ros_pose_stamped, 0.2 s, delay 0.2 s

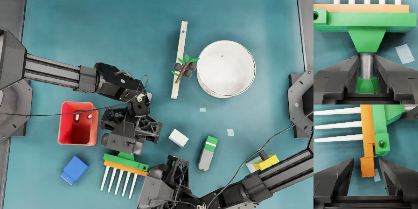R -200 25 28, 27 60 -75, 94 -33 8, 35. L -109 83 20, -51 15 -85, 25 97 2, 15. Camera -158 7 791, 20 0 -98, 1 -100 0
right_pose: {position: {x: -0.2001, y: 0.0245, z: 0.0284}, orientation: {x: -0.756, y: -0.552, z: -0.307, w: 0.173}}
right_gripper: {position: 0.0352}
left_pose: {position: {x: -0.1089, y: 0.0831, z: 0.0204}, orientation: {x: -0.121, y: -0.953, z: -0.045, w: 0.274}}
left_gripper: {position: 0.0151}

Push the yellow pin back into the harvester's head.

right_pose: {position: {x: -0.2005, y: 0.0168, z: 0.0635}, orientation: {x: -0.766, y: -0.555, z: -0.284, w: 0.155}}
right_gripper: {position: 0.0362}
left_pose: {position: {x: -0.1090, y: 0.0835, z: 0.0205}, orientation: {x: -0.121, y: -0.953, z: -0.046, w: 0.274}}
left_gripper: {position: 0.0064}
